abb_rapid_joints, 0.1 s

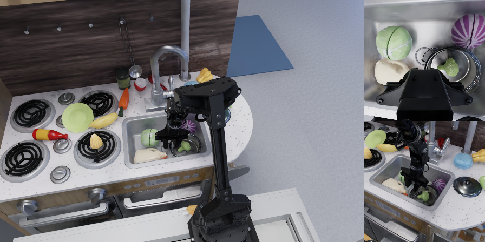R joints 8 26 28 18 35 -6, 299 71 -10, 0 16 -99, 1 -99 -16, 20. Camera -181 122 711, 61 -11 -79, -18 -98 0
MoveAbsJ [8.2,25.8,28.3,17.5,35.0,-6.1], vmax, fine, tool0;
g_MoveTo 20.3;

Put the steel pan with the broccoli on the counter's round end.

MoveAbsJ [8.3,30.9,27.9,19.5,30.3,-9.8], vmax, fine, tool0;
g_MoveTo 16.2;
